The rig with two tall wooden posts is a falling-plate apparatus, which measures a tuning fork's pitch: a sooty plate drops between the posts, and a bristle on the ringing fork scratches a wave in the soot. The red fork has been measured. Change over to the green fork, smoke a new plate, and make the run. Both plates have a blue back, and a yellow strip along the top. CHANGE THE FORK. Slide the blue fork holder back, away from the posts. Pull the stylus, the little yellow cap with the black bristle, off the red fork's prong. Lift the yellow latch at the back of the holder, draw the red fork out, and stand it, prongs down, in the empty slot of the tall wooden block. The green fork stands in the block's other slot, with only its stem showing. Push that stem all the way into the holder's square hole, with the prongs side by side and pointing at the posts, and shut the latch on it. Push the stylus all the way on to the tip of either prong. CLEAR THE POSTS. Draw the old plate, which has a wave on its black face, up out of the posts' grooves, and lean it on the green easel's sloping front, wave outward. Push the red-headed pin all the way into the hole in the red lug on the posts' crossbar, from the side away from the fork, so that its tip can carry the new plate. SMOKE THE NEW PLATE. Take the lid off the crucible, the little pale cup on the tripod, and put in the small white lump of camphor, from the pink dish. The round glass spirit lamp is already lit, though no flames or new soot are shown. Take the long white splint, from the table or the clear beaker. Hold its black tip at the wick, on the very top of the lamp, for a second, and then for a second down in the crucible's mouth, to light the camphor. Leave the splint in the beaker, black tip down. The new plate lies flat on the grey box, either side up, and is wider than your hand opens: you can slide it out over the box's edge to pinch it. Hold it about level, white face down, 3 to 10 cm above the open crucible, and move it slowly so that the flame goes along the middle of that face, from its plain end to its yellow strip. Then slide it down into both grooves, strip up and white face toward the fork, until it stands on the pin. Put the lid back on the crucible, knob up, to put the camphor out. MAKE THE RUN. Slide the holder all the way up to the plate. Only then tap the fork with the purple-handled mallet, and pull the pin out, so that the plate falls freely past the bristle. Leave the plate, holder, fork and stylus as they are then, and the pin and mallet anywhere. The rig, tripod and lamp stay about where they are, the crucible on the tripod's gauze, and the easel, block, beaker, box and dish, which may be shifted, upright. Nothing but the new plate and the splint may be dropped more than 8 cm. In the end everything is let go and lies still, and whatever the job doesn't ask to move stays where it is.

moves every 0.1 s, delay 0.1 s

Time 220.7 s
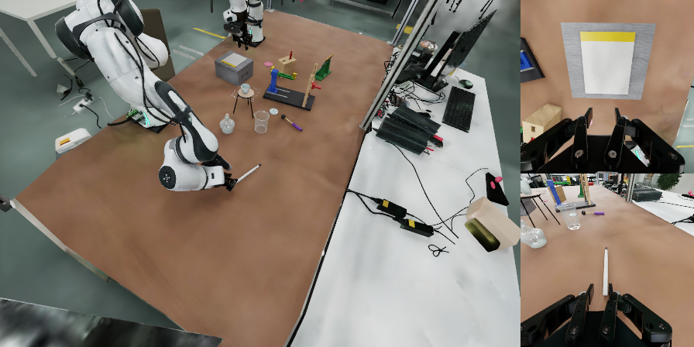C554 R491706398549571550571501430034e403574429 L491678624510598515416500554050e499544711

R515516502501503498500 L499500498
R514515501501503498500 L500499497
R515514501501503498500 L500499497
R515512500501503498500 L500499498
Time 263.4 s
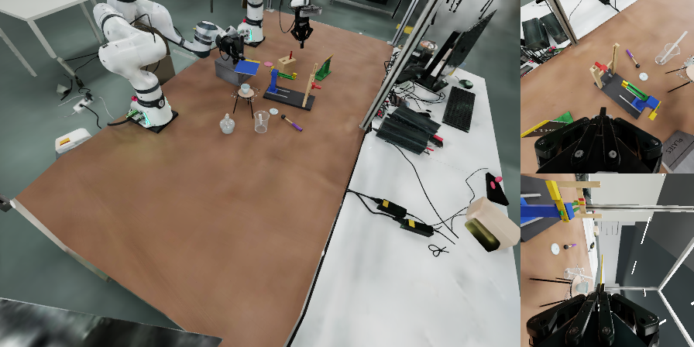C554 R495657548555500416502400501003e352617566 L574653584514590460406500466000e522546707

R505503501501498497497
R505502502
R505503502
R505503501
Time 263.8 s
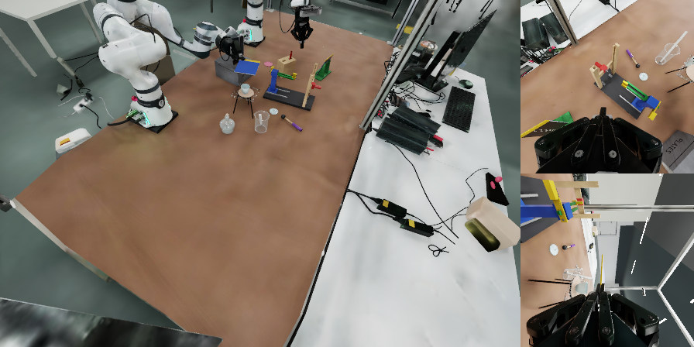C554 R495657548555499417499400501003e352617566 L574653584514590460406500466000e522546707

R505503501
R504502500
R502501500
R501500501
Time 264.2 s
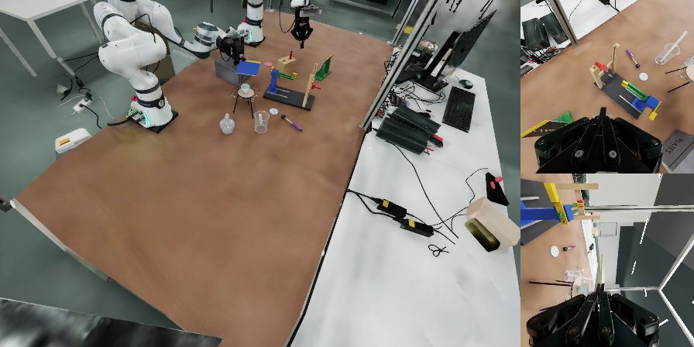C554 R496658548556500417499400500003e353616566 L574653584514590460406500466000e522546707

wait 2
R499499499
R499499498
R498499496
R498499494
R498499493
R497499492e498494498
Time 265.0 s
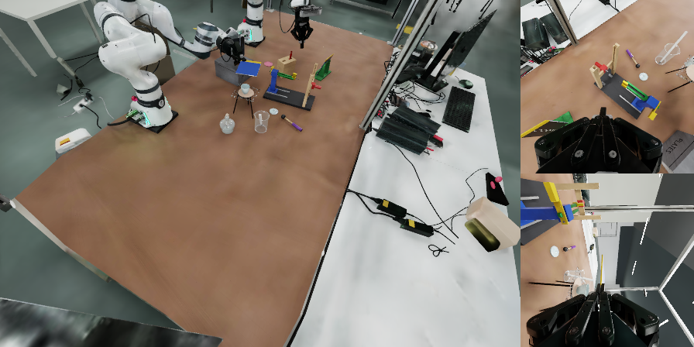C554 R497658547556500417499400500003e353616566 L574653584514590460406500466000e522546707

R497499492e497493498
R496500492
R496500493
R495499493
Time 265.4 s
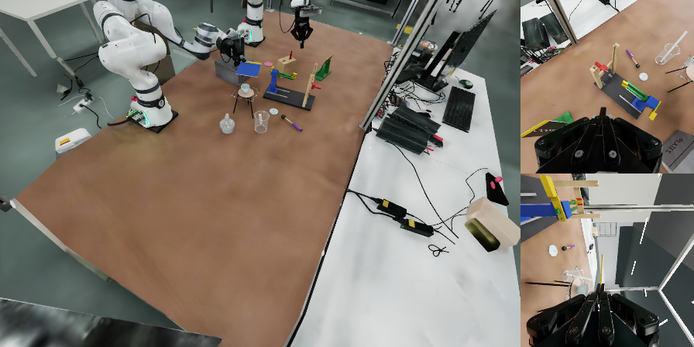C554 R497658546556500417499400500003e353615566 L574653584514590460406500466000e522546707

R495499493
R495498493
R495498493
R495498493
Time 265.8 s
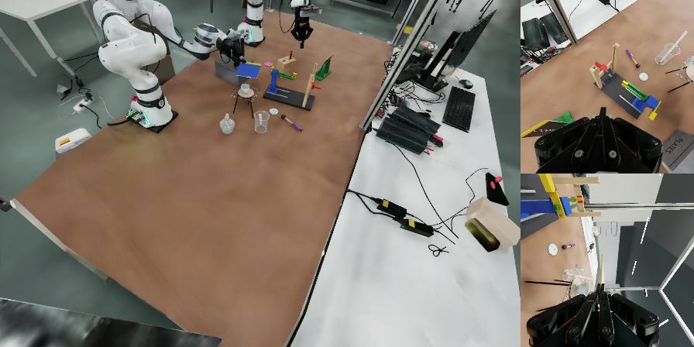C554 R496658544556500417500400500003e353614566 L574653584514590460406500466000e522546707

R495498493
R495498493
R495497493
R495497493
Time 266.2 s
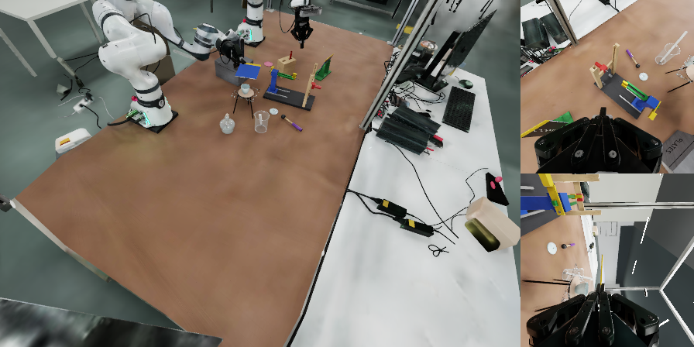C554 R496658542556500417500400500003e352614566 L574653584514590460406500466000e522546707

R494497493
R494497493
R495497493
R495497493
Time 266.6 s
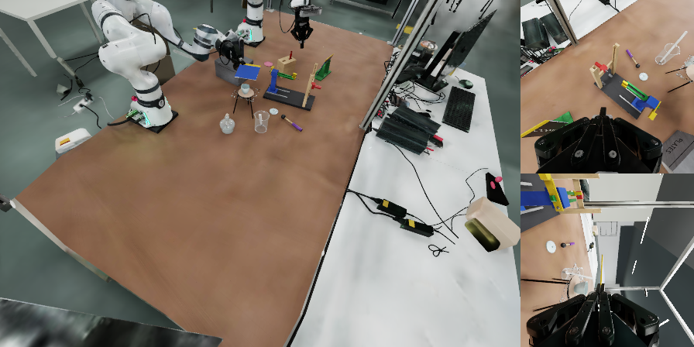C554 R496658541556500417500400500003e351614565 L574653584514590460406500466000e522546707

R495497493
R495497493
R495496493
R495496493
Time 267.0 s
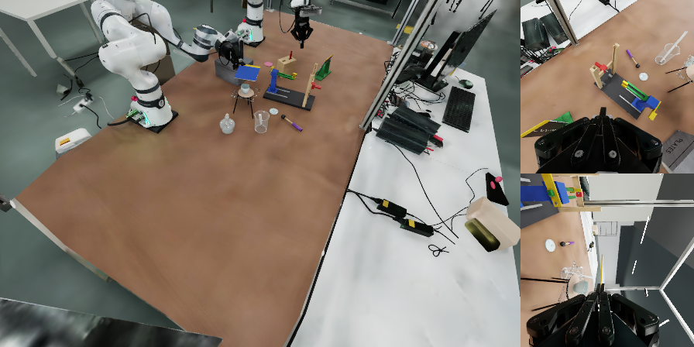C554 R495658539556500417500400500003e351613565 L574653584514590460406500466000e522546707

R495496493
R495496493
R495496494
R496496494
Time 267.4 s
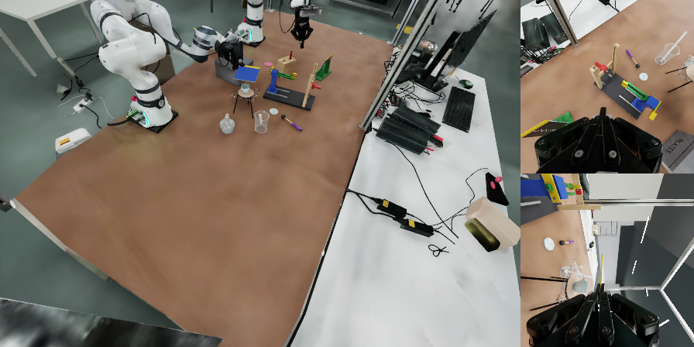C554 R495659537556500417500400500003e350613565 L574653584514590460406500466000e522546707

R496496494
R496496493
R495496493
R495496493
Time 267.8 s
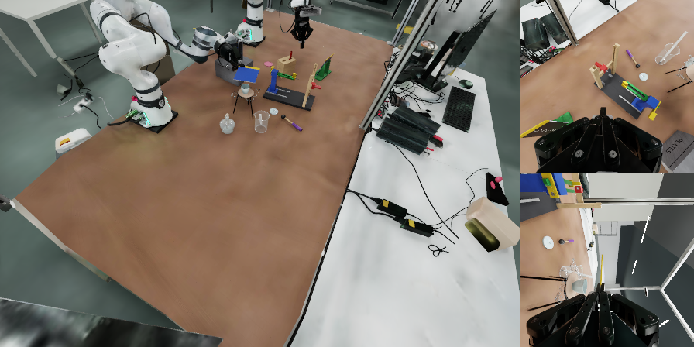C554 R495659535556500417500400500003e350613564 L574653584514590460406500466000e522546707

R495495493
R495495493
R496495493
R496495494
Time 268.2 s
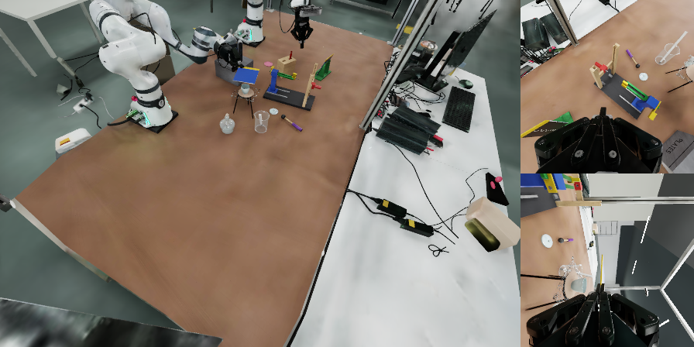C554 R494659533556500417500400500003e349613564 L574653584514590460406500466000e522546707

R496495494
R496495494500500500497
R496495494
R496495493
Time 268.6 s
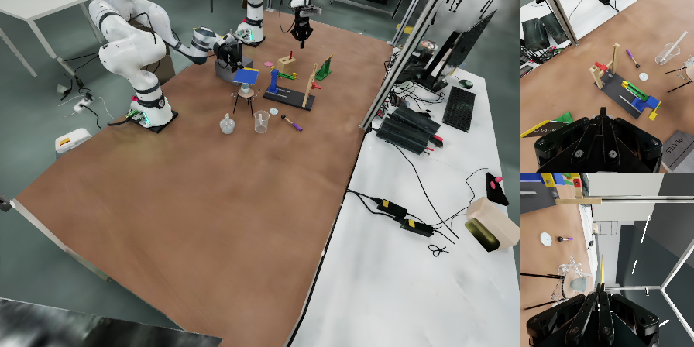C554 R494659532555500417500400500003e349613564 L574653584514590460406500466000e522546707

R496495493
R496495493
R495494494
R495494494
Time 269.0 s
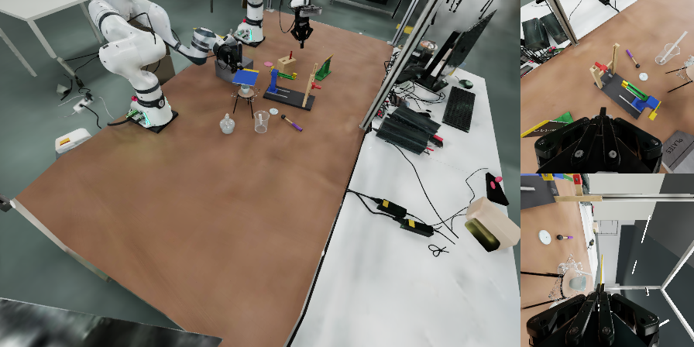C554 R494659530555500417501400500003e348612563 L574653584514590460406500466000e522546707

R495494494
R496494494
R496494494
R496494493
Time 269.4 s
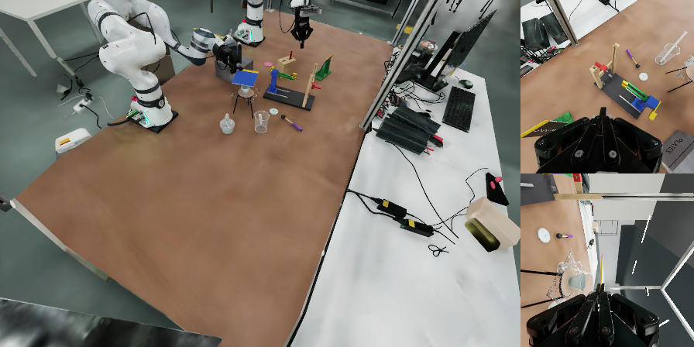C554 R493659528555500417501400500003e348612563 L574653584514590460406500466000e522546707

R496494493
R496494493
R496494494
R497494494
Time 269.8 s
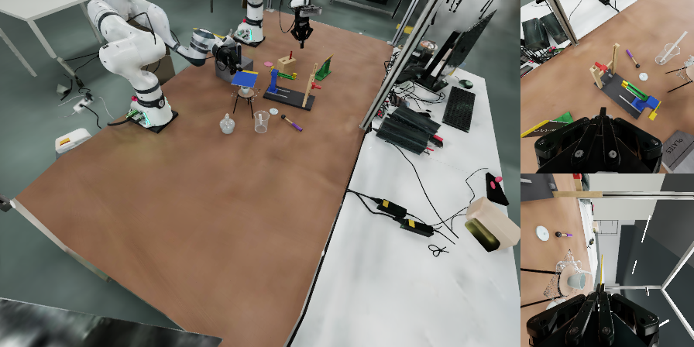C554 R493659526555500417501400500003e347612563 L574653584514590460406500466000e522546707

R497494494
R497494494
R496493494
R496493494
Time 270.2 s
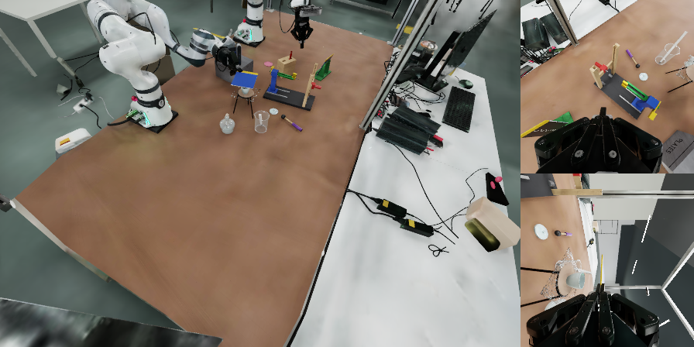C554 R493659525555500417501400500003e347612563 L574653584514590460406500466000e522546707

R496493494
R496493494
R496493494
R496493494
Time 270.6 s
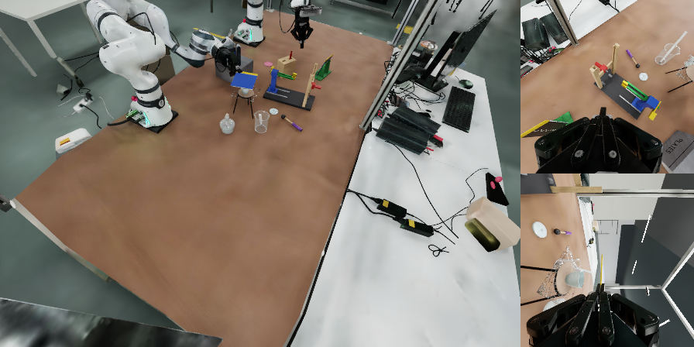C554 R492659523555500417501400500003e346612562 L574653584514590460406500466000e522546707

R496493494
R497493494
R497493494
R497493494
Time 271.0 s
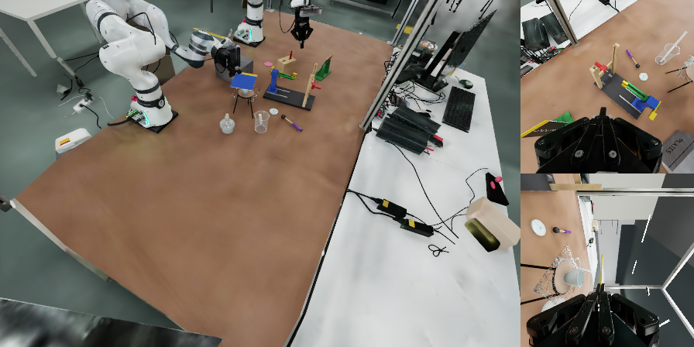C554 R492659521555500417501400500003e346612562 L574653584514590460406500466000e522546707

R497493494
R496493494
R496493494
R496493494
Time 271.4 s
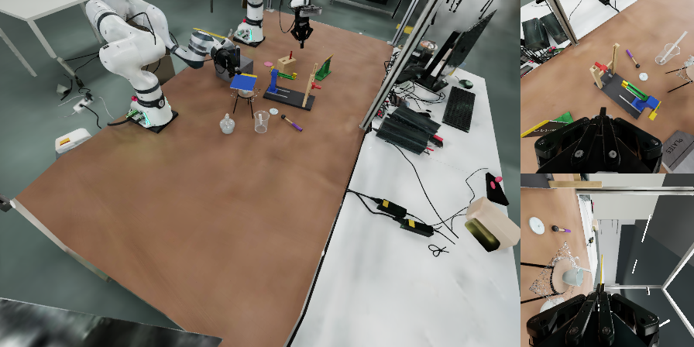C554 R491659520555500417501400500003e346612562 L574653584514590460406500466000e522546707

R497493494
R497493494
R497493495
R497493497
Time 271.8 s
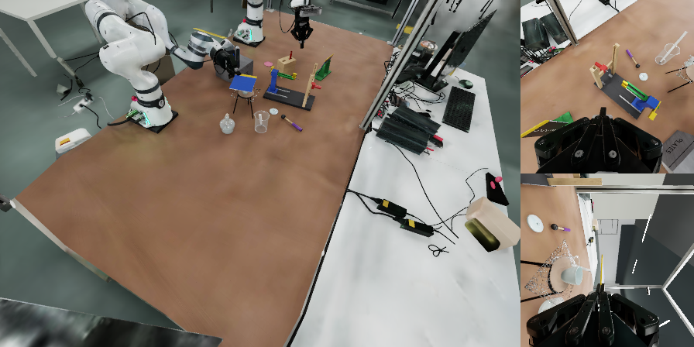C554 R491659518555500417501400500003e345612562 L574653584514590460406500466000e522546707

R498493499
R498493500
R498493500
R498493500
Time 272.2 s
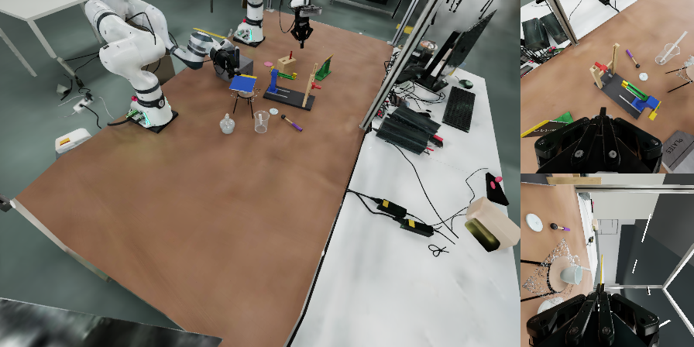C554 R491659518555500417501400500003e345611561 L574653584514590460406500466000e522546707

R499495500
R499497500
hold
hold
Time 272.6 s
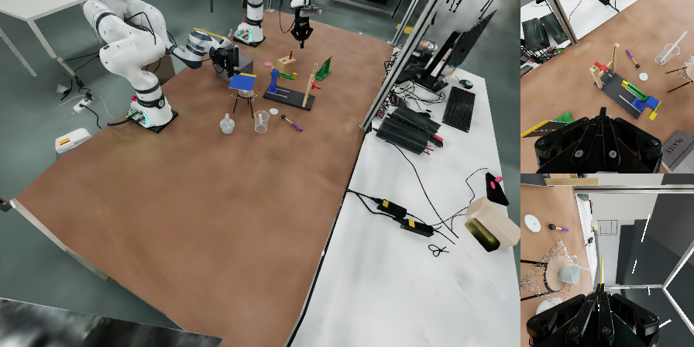C554 R490657518556500417500400500003e343611560 L574653584514590460406500466000e522546707

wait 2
R502486503
R503473507
R509458509502498502497
R514450510505495504497
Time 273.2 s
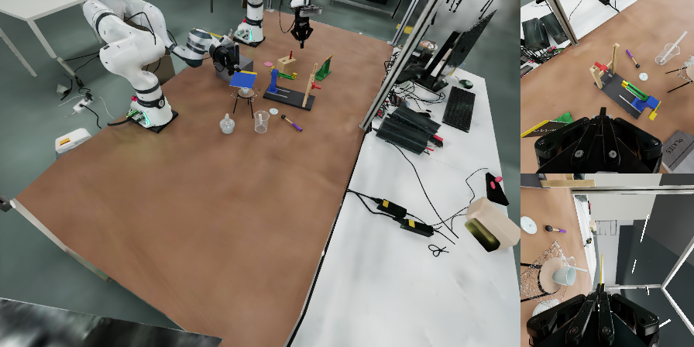C554 R492651519557499418498400500003e343609560 L574653584514590460406500466000e522546707

R522446509510491508497
R529445507514489510497
R533452505517487512497
R536460506518486513497
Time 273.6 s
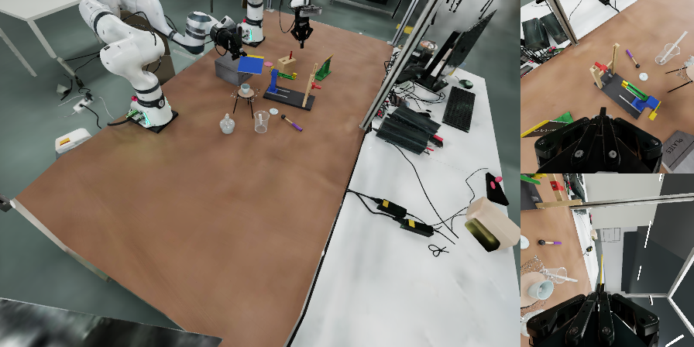C554 R502630522567514427505401486003e344597556 L574653584514590460406500466000e522546707

R538470508519485514497
R540476510519485514497
R543479512519485513497
R545480513519485513497
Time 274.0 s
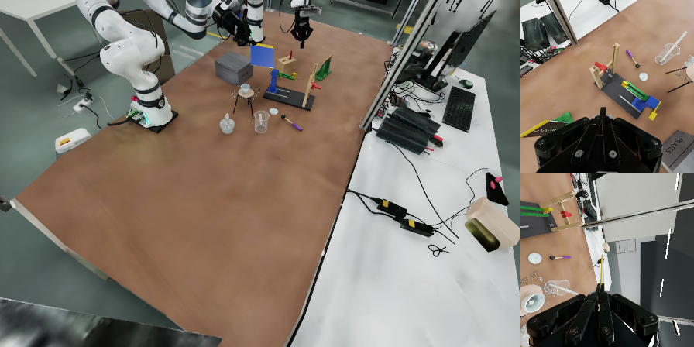C554 R511623523574533441519406472003e349582550 L574653584514590460406500466000e522546707

R536485512513490509497
R538483514514489509497
R542479518514488509497e545445460
R548474519516485509497
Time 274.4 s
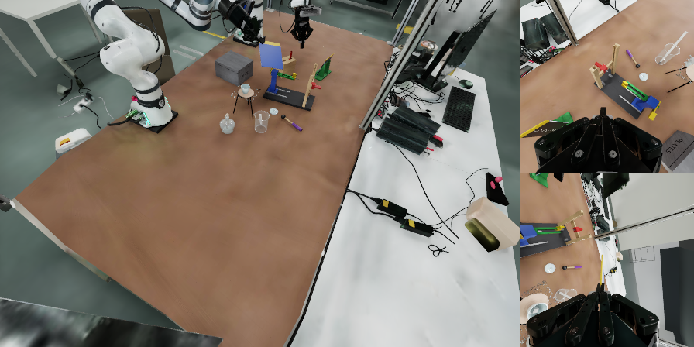C554 R520621524575548456532414460003e359565541 L574653584514590460406500466000e522546707

R552473518518484511497
R554476519520484512497
R555479520521483513497
R555481523522483513497
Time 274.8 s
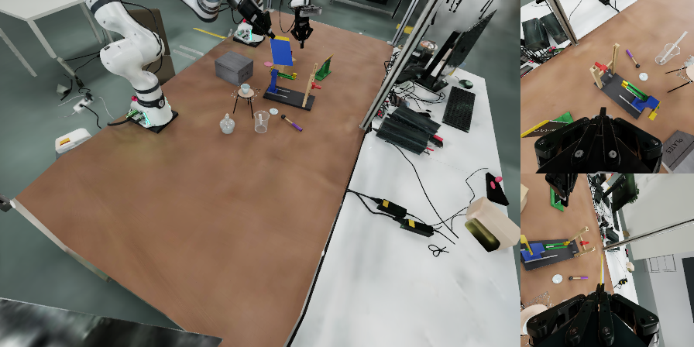C554 R534616526574564478548427451003e375550522 L574653584514590460406500466000e522546707

R555482524523483512497
R555482524522483512497
R554480524521483511497
R553479523520484511497
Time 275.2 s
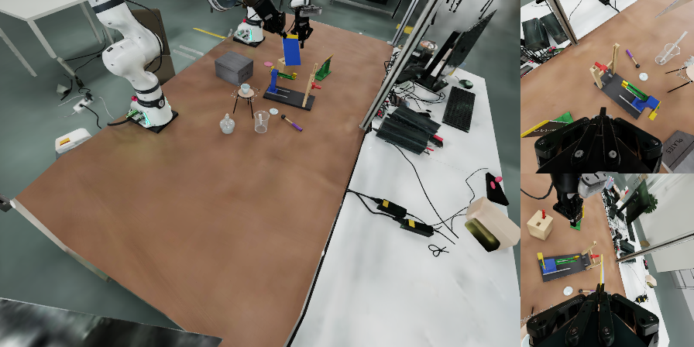C554 R547617529566575505565447446003e393544504 L574653584514590460406500466000e522546707

R553476524520484511497
R553475524521484510497
R554474524521484509497
R555476523522483509497
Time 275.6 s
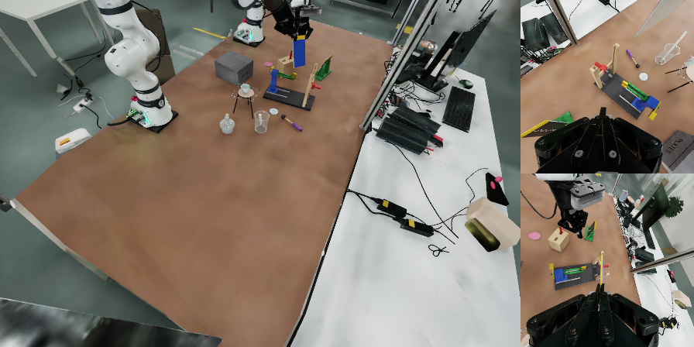C554 R557619532554581524577464448003e408546496 L574653584514590460406500466000e522546707

R556477522522483509497
R556482521523484508497
R554484518522485506497
R547483516519487504497
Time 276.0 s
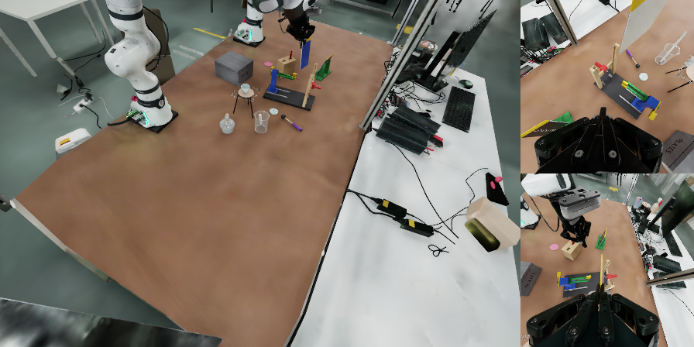C554 R569625535538582544587484454003e426553489 L574653584514590460406500466000e522546707

R540480515517489502497
R533474515516491501497
R527469514514492499497
R522465513512493498497
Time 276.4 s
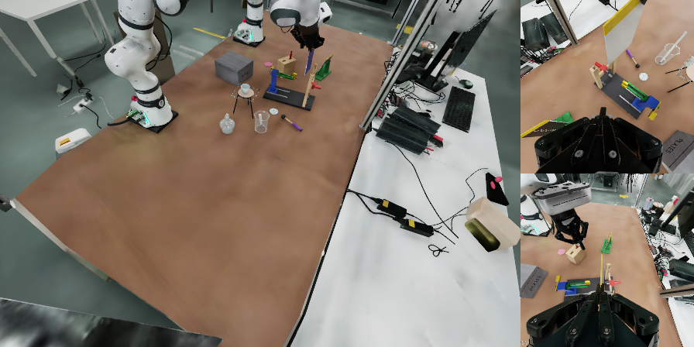C554 R577633536528579554591496459003e440563484 L574653584514590460406500466000e522546707

R519463511511494497497
R517462510510495497497
R516462510510495497497
R516463509510495497497
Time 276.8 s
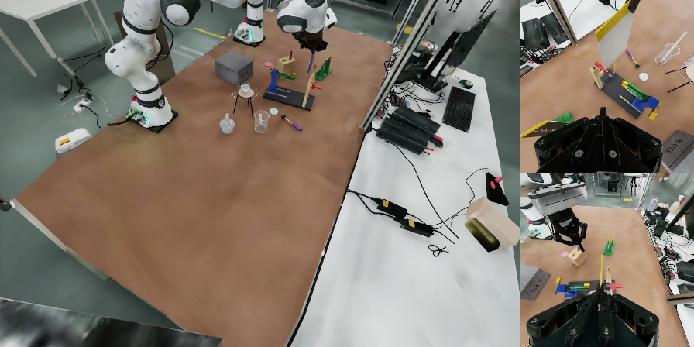C554 R579635537524577559592500462003e445568482 L574653584514590460406500466000e522546707

R517463509510495496497
R516462508509496496497
R514460507508496495497
R511457506507497495497
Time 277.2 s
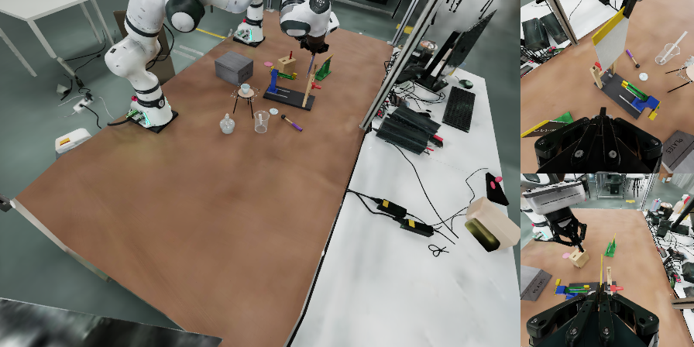C554 R581637538522576561593503464003e448571482 L574653584514590460406500466000e522546707

R509456506506497495497
R508455505506497495497
R508455505506497495497
R508460503506498495497
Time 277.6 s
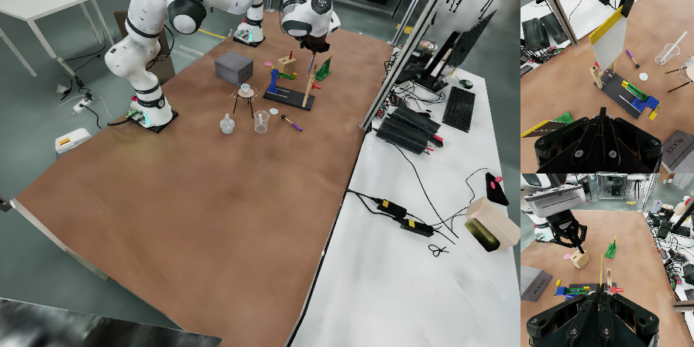C554 R582632540522574564594502465003e449572481 L574653584514590460406500466000e522546707

R507471500504499496497
R504485498503500498497
R501495498
hold
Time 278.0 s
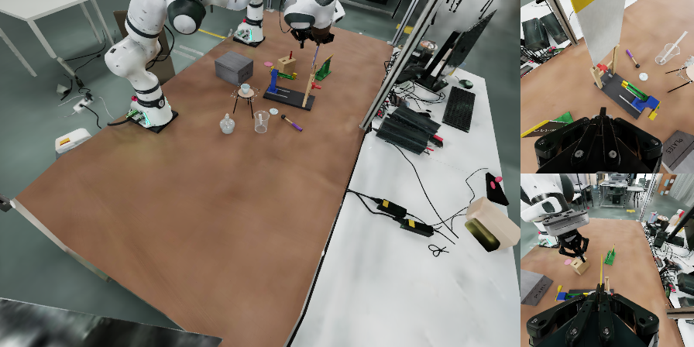C554 R584625539524571566594500466003e449572481 L574653584514590460406500466000e522546707

R499503501
R499503502
R499502501
hold
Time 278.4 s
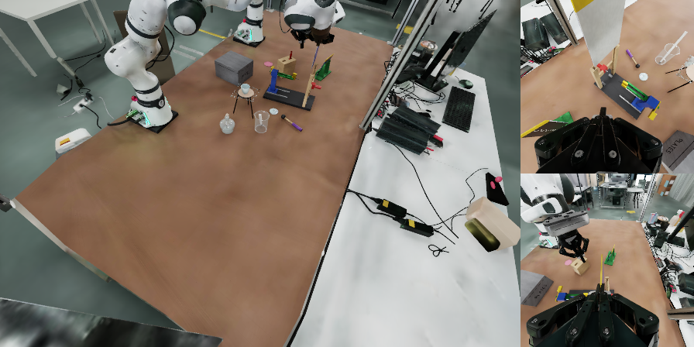C554 R584626540523571567594501466003e449572481 L574653584514590460406500466000e522546707

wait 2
R502503497
R505506496499501499497
R506507495
R507508494
R509509494
R509508494498501499497
